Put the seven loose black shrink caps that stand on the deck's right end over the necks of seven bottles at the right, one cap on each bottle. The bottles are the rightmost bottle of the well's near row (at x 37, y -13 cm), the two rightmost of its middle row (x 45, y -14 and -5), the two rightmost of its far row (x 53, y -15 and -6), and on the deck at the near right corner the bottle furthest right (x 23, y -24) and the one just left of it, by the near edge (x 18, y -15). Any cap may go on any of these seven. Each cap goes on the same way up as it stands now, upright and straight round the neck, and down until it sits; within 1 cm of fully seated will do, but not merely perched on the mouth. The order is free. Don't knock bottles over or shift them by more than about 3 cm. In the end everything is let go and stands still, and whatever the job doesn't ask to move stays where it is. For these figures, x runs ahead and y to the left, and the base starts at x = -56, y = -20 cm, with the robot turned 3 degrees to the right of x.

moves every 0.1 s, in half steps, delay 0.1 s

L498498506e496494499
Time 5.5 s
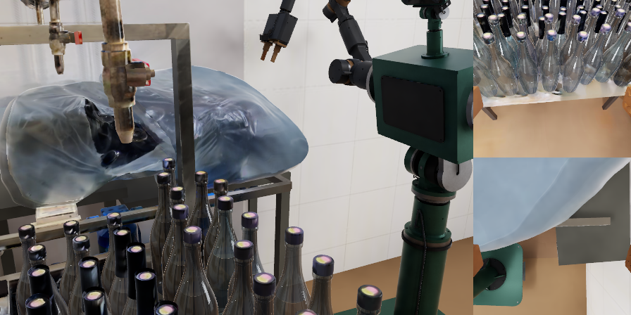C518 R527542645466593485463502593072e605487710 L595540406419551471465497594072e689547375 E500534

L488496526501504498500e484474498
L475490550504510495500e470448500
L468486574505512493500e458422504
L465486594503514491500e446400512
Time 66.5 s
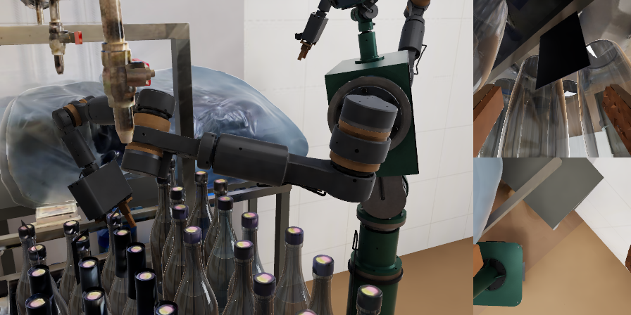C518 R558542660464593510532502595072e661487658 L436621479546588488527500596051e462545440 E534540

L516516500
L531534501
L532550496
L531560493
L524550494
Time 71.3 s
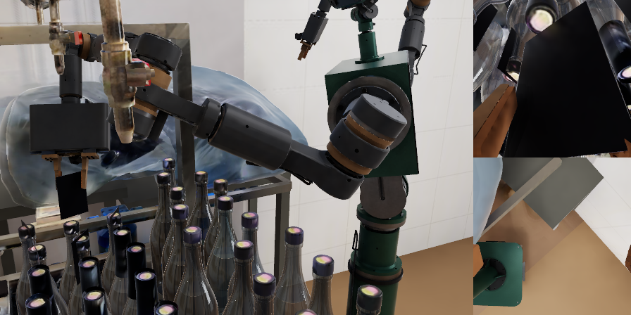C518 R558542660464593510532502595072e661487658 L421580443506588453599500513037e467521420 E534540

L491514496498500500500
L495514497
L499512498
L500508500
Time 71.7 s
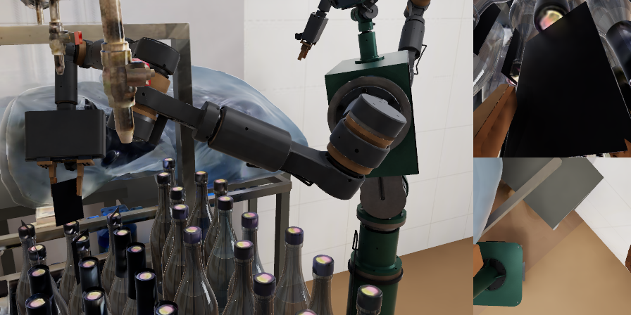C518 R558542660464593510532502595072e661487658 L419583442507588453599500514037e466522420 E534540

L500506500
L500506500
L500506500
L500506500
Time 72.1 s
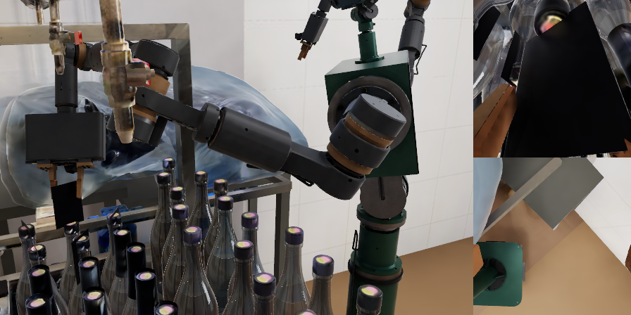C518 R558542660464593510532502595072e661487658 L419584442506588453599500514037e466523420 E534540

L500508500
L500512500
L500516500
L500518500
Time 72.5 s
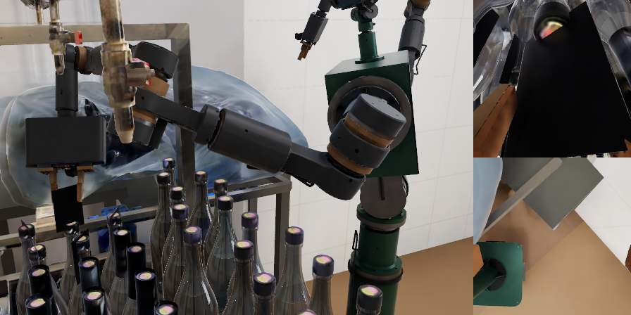C518 R558542660464593510532502595072e661487658 L419587442506588453599500514037e466524419 E534540

L500518500
L500518500
L500518500
L500518500
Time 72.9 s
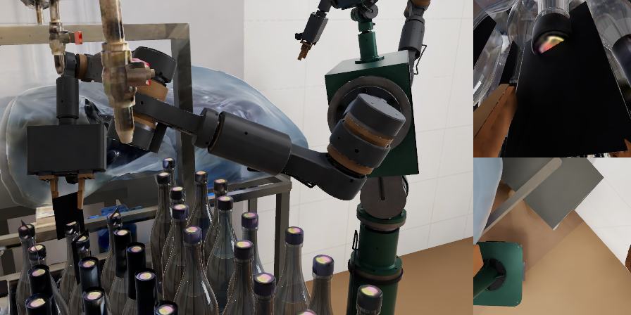C518 R558542660464593510532502595072e661487658 L419590442506588453599500514037e465525419 E534540

L500518500
L502518500
L500512500
L500512500
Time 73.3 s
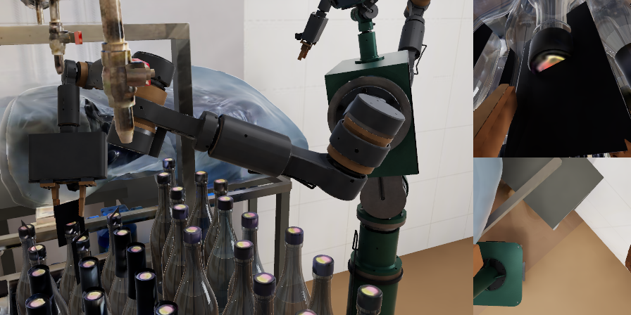C518 R558542660464593510532502595072e661487658 L419594443506588453599500514037e465527419 E534540

L500516500
L500518500
L500520498
L500520498
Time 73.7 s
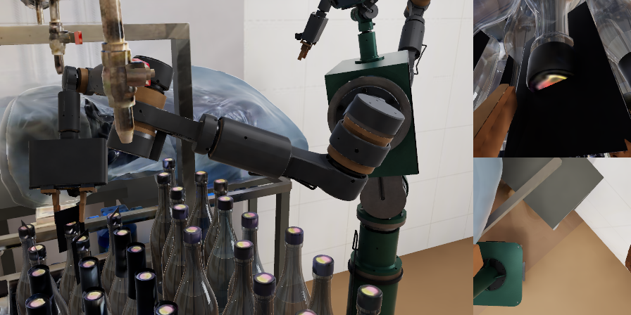C518 R558542660464593510532502595072e661487658 L419597443506588453599500514037e464529419 E534540

L502518500
L502518500
L500516500
L500512500500500500515
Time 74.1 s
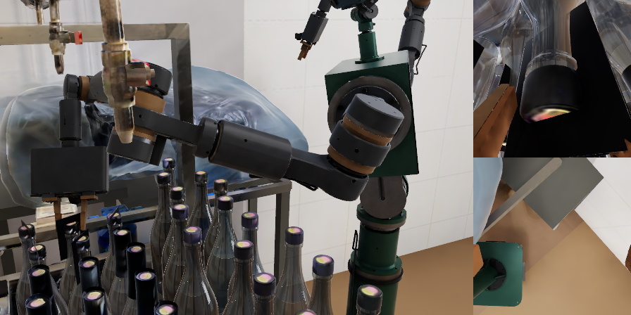C518 R558542660464593510532502595072e661487658 L419601442506588453599500514037e464530418 E534540

L500506500500500500515
L500502500500500500508
hold
hold
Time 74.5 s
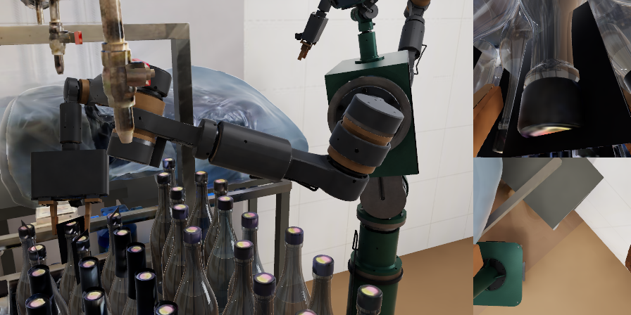C518 R558542660464593510532502595072e661487658 L419602442506588453599500514051e464531418 E534540

hold
L496502517508496500500
L492506533516492502500
L492508541520490503500
L494510548522488503500
L504516559523484506500
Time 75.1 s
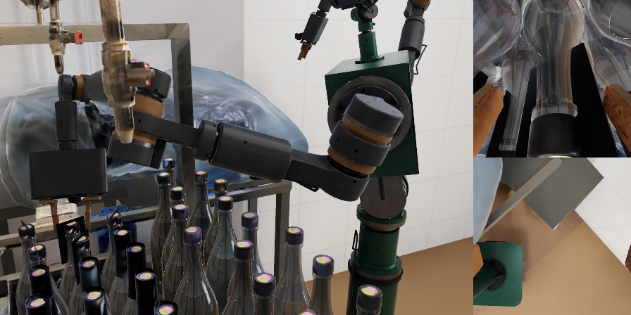C518 R558542660464593510532502595072e661487658 L417604449508593464598500520051e463532418 E534540

L513522565525480508500
L527528573523474508500
L540532580521470507500
L543530585517470506500
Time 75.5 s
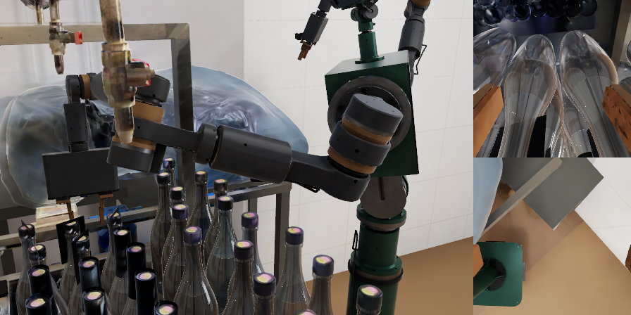C518 R558542660464593510532502595072e661487658 L421609465506598483592501538051e463533417 E534540

L543526587513468507500
L540522590514470510500
L537520592516472510500
L536520589518476513500
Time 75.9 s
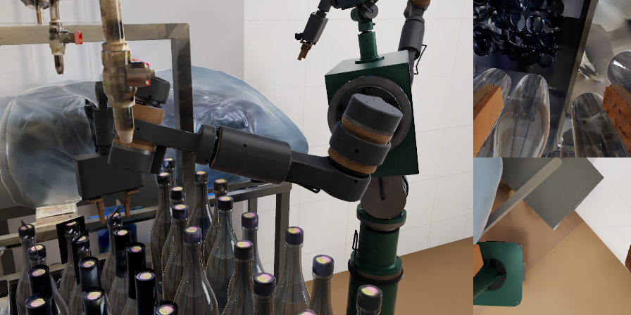C518 R558542660464593510532502595072e660487658 L430615485502600497580500560051e463534419 E534540

L536520589518480517500
L536516573515484514500
L534512556510486511500
L522510536506490508500
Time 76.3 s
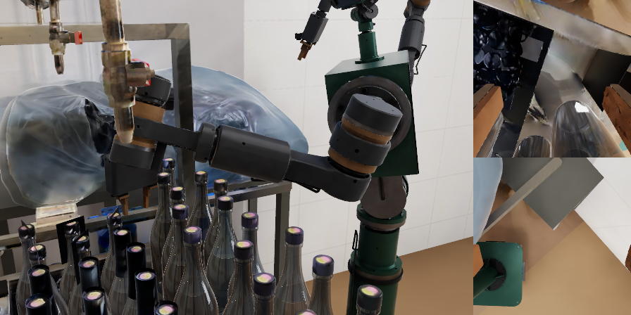C518 R558542660464593510532502595072e660487658 L438619504490599510568500573051e463534423 E534540

L517506525503494503500
L510502511
hold
hold
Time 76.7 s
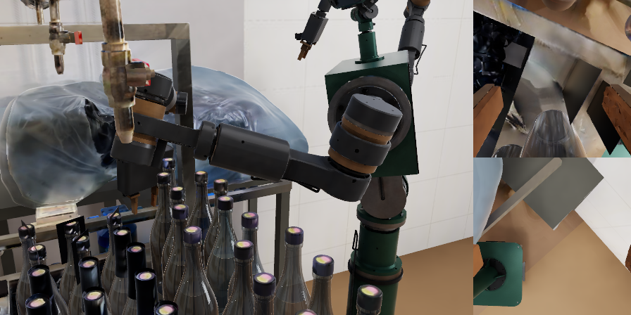C518 R558542660464593510532502595072e660487658 L440620507488599511566500575051e463534425 E534540

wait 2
L516510504
L533520508498502500500
L531528508
L523534508
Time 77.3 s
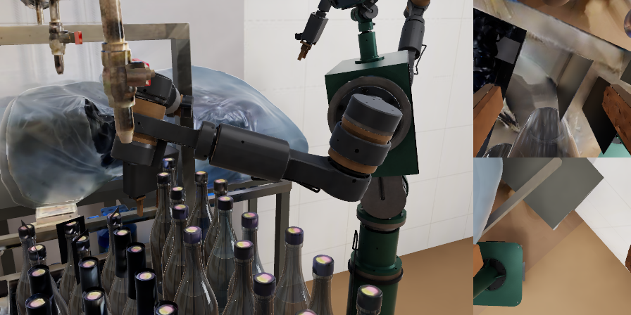C518 R558542660464593510532502595072e660487658 L445623509488599511566500575051e462535426 E534540

L517540504
L512546503500502498500
L508540502
L506532499
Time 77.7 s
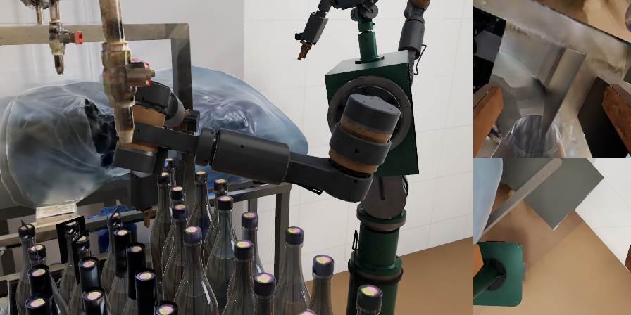C518 R558542660464593510532502595072e660487658 L447631510489599511567500574051e462538428 E534540

L504520501498500500495
L502508500498500500495
L500502500500500500489
L500500500500500500489
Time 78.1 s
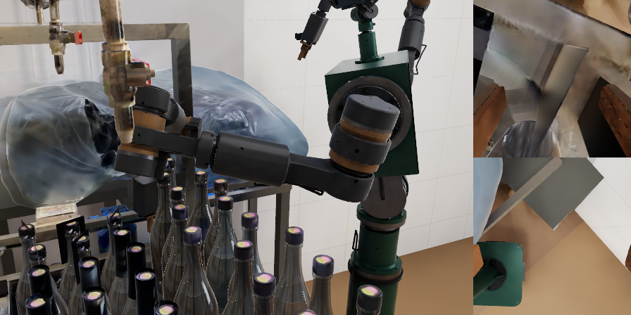C518 R558542660464593510532502595072e660487658 L449635510489599510567500574045e462540429 E534540

L500500500500500500489
L500500500500500500489
L500500500500500500489
L500500500500500500489
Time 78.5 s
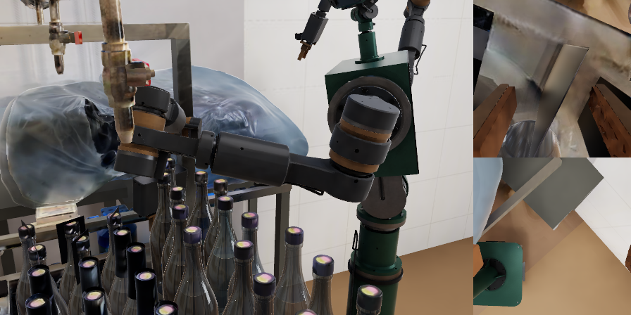C518 R558542660464593510532502595072e660487658 L449635510489599510567500574036e462540429 E534540

L500500500500500500495
L499490498500498500495
L496480493500496500495
L485462486500494500505
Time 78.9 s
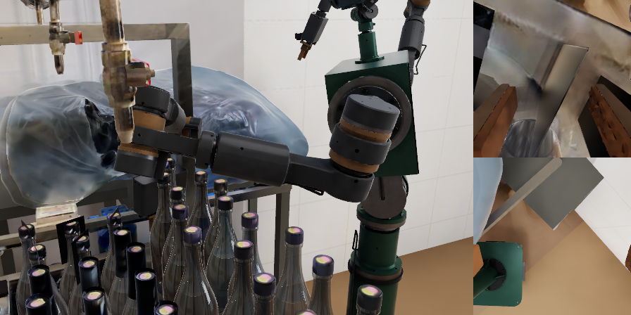C518 R558542660464593510532502595072e660487658 L449634509489599510567500574036e462540428 E534540

L478446480502490500500
L472426471501484502500
L467408459500480502500
L470398455502484500500
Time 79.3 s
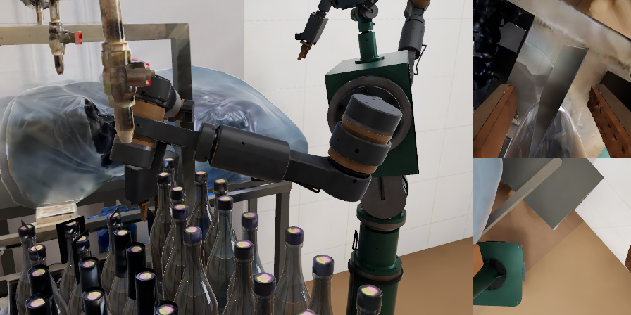C518 R558542660464593510532502595072e660487658 L443619502488599508558500582036e464532422 E534540

L475396453502486500500
L487394453500488502500
L497392454501490502500
L509394455
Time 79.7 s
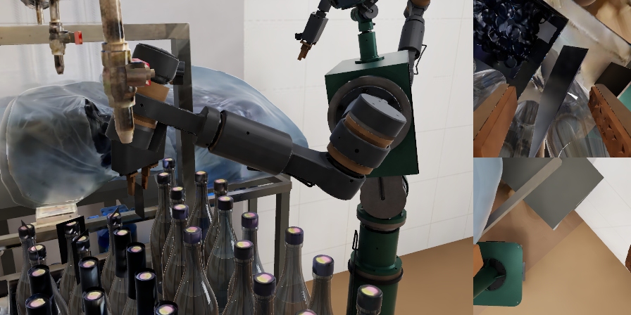C518 R558542660464593510532502595072e660487658 L440599493488599507550500587036e467522413 E534540

L517394455
L528394460500504500500
L537396466500506500500
L543412476501508502500
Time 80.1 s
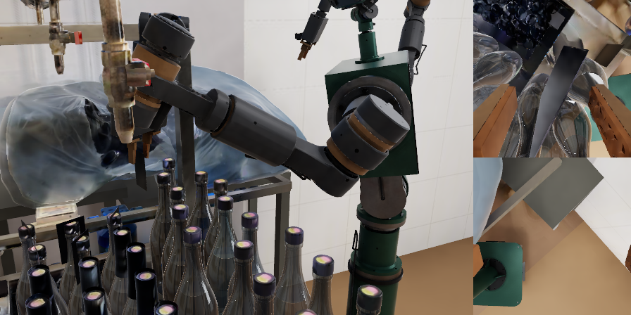C518 R558542660464593510532502595072e660487658 L446576483488599507550500586036e473513404 E534540

L550428481501512502500
L553448486502512500500
L553462492502512500500
L567476496500514502500
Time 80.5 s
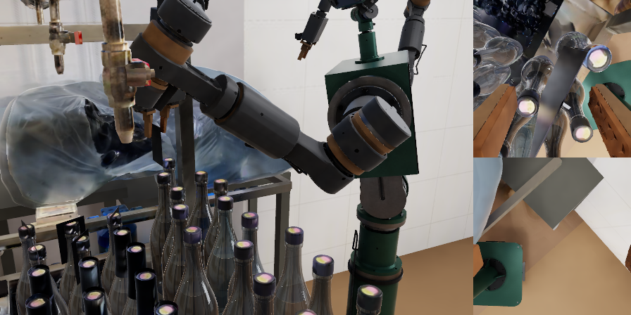C518 R558542660464593510532502595072e661487658 L457562479489599509557499582036e479507399 E534540

L579486497500516502500
L581502497500516500500
L579512499500516500500
L558512500500512500500
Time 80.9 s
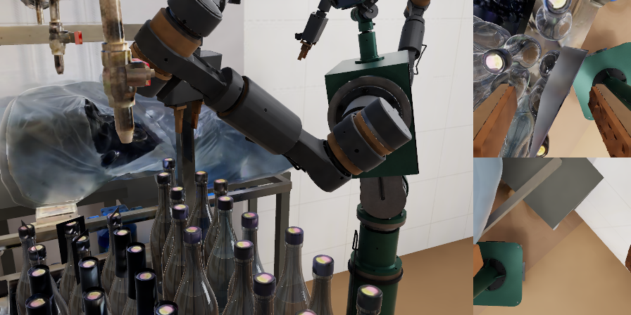C518 R558542660464593510532502595072e661487658 L477561479490599510568499573036e482504396 E534540

L537510501500506500500
L516506500
hold
hold
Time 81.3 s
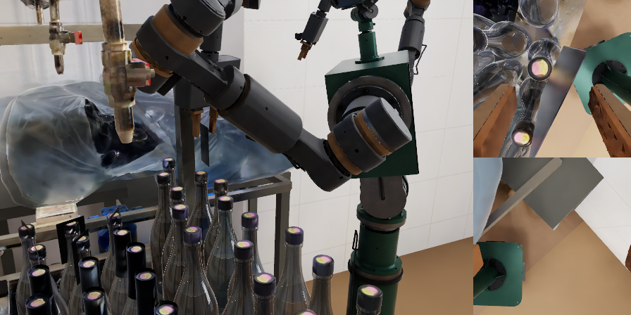C518 R558542660464593510532502595072e661487658 L481563479490599510570500571036e482504395 E534540

hold
L497504497
L494506492
L492508492
L491508494
L493510494
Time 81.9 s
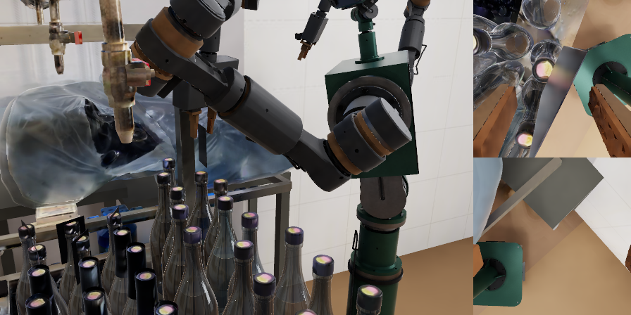C518 R558542660464593510532502595072e661487658 L480563478490599511570499572036e482504394 E534540

L493512494
L495512495
L499512498
L499510498
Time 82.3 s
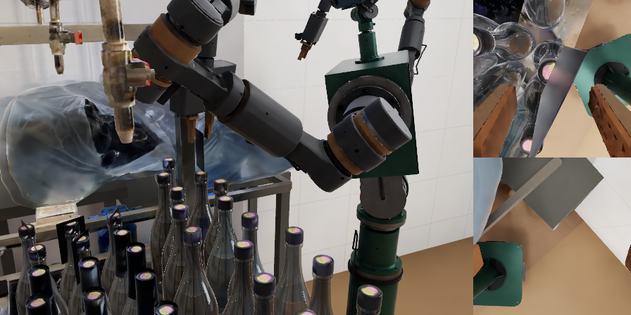C518 R558542660464593510532502595072e661487658 L479566477490599511570499571036e482506393 E534540

L499508498
L500508500
L500508500
L500506500
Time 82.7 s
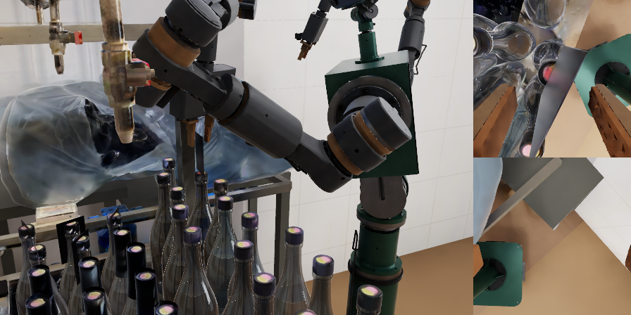C518 R558542660464593510532502595072e661487658 L479567476490599511570499571036e481507393 E534540

L500506500
L500510500
L500512500
L500514500
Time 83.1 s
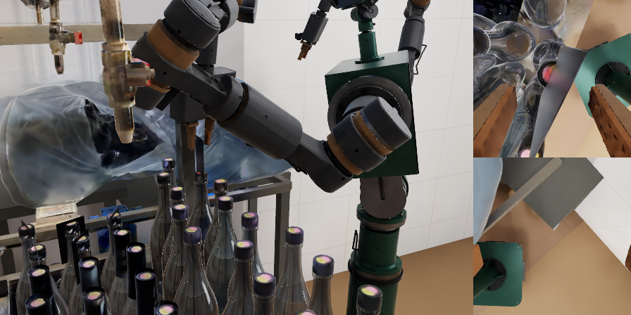C518 R558542660464593510532502595072e661487658 L479569476490599511570500571036e481508393 E534540

L500518500
L500520500
L500518500
L500518500
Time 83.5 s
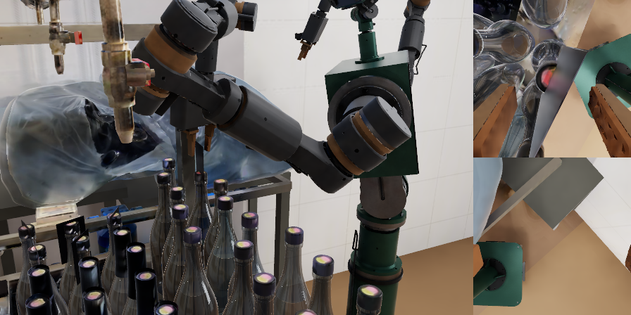C518 R558542660464593510532502595072e661487658 L479573476490599511570500571036e480509393 E534540

L500520498
L500520498
L500518500
L500510500
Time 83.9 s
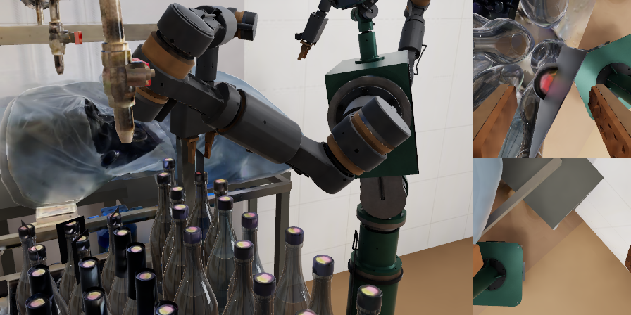C518 R558542660464593510532502595072e661487658 L479577476490599511570500571036e479511392 E534540

L500512500
L500518500
L500520498
L500518500
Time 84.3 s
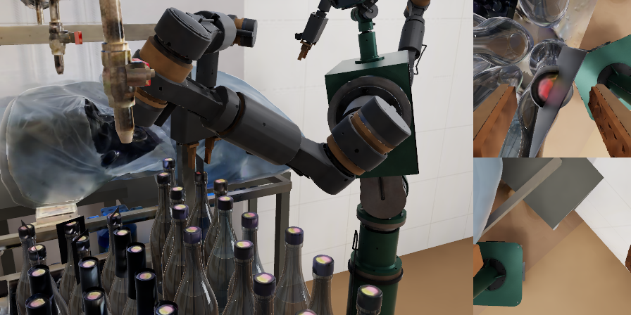C518 R558542660464593510532502595072e661487658 L479580476490599511570500571036e478512392 E534540

L500518500
L500518500
L500518500
L500518498
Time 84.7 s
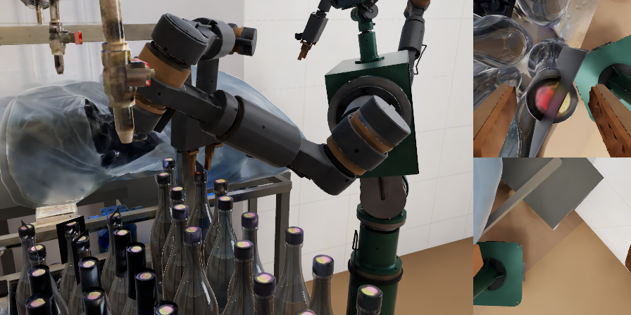C518 R558542660464593510532502595072e661487658 L479584477489599511570500571036e477514392 E534540

L500512498500500500515
L500508500500500500515
L500504500500500500508
hold
